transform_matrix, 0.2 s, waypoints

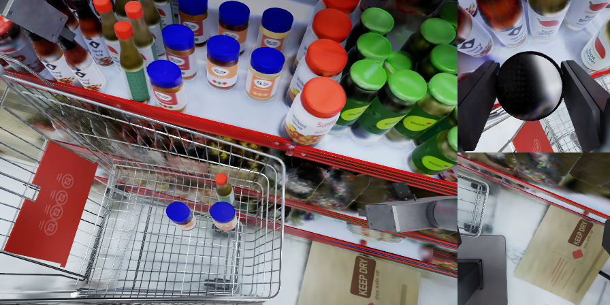R 372 -419 -58, 29 0 -96, -1 -100 0, 80. L 709 176 160, 37 -27 -89, -63 -78 -2, 32. Camera 255 -39 562, 42 -11 -90, -13 -99 6
right matrix: 0.957 -0.008 0.289 0.372 -0.007 -1.000 -0.005 -0.419 0.289 0.002 -0.957 -0.058; gripper: 0.080
left matrix: 0.683 -0.631 0.369 0.709 -0.570 -0.776 -0.272 0.176 0.458 -0.024 -0.889 0.160; gripper: 0.032

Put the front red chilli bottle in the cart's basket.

right matrix: 0.958 -0.007 0.287 0.372 -0.006 -1.000 -0.005 -0.418 0.287 0.003 -0.958 -0.059
left matrix: 0.684 -0.630 0.369 0.709 -0.568 -0.776 -0.273 0.176 0.458 -0.023 -0.889 0.160; gripper: 0.025
